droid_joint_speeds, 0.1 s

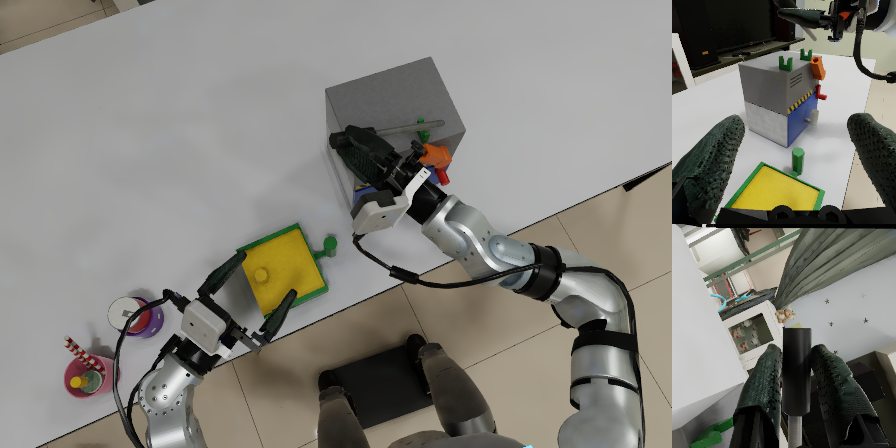R joints -58 -43 41 -8 2 29 1, 430 -25 317, 85 51 9, 14 -40 91, 20. L joints -19 54 13 -14 -46 36 -52, 320 131 236, 56 -82 -7, -83 -56 -1, 74. Camera 175 81 869, 28 -10 -96, -33 -94 0

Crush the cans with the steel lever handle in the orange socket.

[-0.08, -0.03, 0.38, 0.21, -0.35, -0.12, 0.16, 1.00, 0.00, 0.00, 0.00, 0.00, 0.00, 0.00, 0.00, 0.00]
